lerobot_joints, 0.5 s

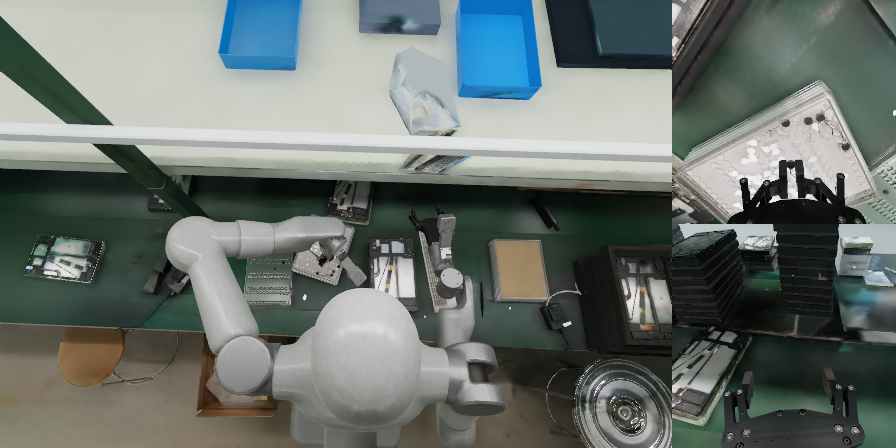R joints -22 8 2 -121 7 25 7, 459 -217 198, 95 15 -29, 16 -99 1, 71. L joints -86 27 117 -103 -7 30 -57, 326 83 79, 0 1 -100, -73 69 1, 8. Camera 61 46 1282, 30 2 -95, 4 -100 -1
{"right_j1.pos": -22.3, "right_j2.pos": 8.3, "right_j3.pos": 2.5, "right_j4.pos": -121.2, "right_j5.pos": 6.7, "right_j6.pos": 25.5, "right_j7.pos": 7.4, "right_grip.pos": 100, "left_j1.pos": -86.4, "left_j2.pos": 27.1, "left_j3.pos": 117.3, "left_j4.pos": -103.1, "left_j5.pos": -7.4, "left_j6.pos": 30.3, "left_j7.pos": -57.5, "left_grip.pos": 12}

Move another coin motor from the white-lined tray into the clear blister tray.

{"right_j1.pos": -22.3, "right_j2.pos": 8.3, "right_j3.pos": 2.5, "right_j4.pos": -121.2, "right_j5.pos": 6.7, "right_j6.pos": 25.5, "right_j7.pos": 7.4, "right_grip.pos": 100, "left_j1.pos": -89.0, "left_j2.pos": 41.6, "left_j3.pos": 121.4, "left_j4.pos": -110.8, "left_j5.pos": -4.9, "left_j6.pos": 27.6, "left_j7.pos": -55.5, "left_grip.pos": 2}
